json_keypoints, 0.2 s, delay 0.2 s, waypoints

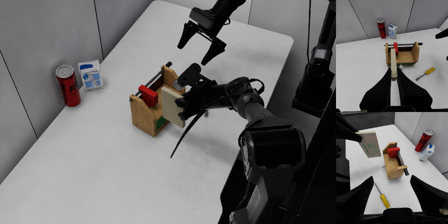R 350 -122 192, 26 73 -63, 94 -34 0, 89. L 292 72 201, 76 -14 -64, -17 -98 1, 12. Camera -14 731 1023, 30 -57 -77, -89 -46 0
{"right": {"points": [318.5, -209.2, 267.7, 299.0, -103.1, 192.1, 401.1, -140.0, 192.0]}, "left": {"points": [201.2, 89.3, 278.1, 289.1, 56.3, 201.6, 294.7, 88.2, 201.1]}}

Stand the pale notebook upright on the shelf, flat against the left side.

{"right": {"points": [318.6, -209.8, 268.0, 299.3, -103.2, 192.8, 401.8, -141.0, 192.3]}, "left": {"points": [200.7, 92.4, 279.9, 290.1, 66.9, 203.4, 293.5, 86.6, 203.4]}}
